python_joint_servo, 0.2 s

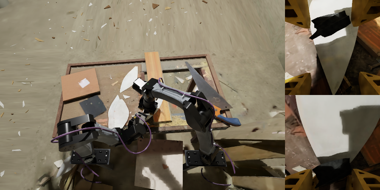R joints 49 120 95 -64 -6 74, 249 3 55, -8 8 -99, -43 -90 -4, 41. L joints -70 93 23 27 -33 -26, 195 31 20, 72 -39 -58, -49 -87 -2, 51. Camera -133 11 922, 49 2 -87, 2 -100 -1
right.servo_j([0.853, 2.086, 1.652, -1.124, -0.113, 1.297])
right.gripper.move(0.041)
left.servo_j([-1.230, 1.630, 0.405, 0.463, -0.577, -0.455])
left.gripper.move(0.051)

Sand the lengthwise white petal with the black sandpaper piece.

right.servo_j([0.853, 2.086, 1.652, -1.125, -0.113, 1.297])
right.gripper.move(0.038)
left.servo_j([-1.226, 1.660, 0.398, 0.499, -0.574, -0.451])
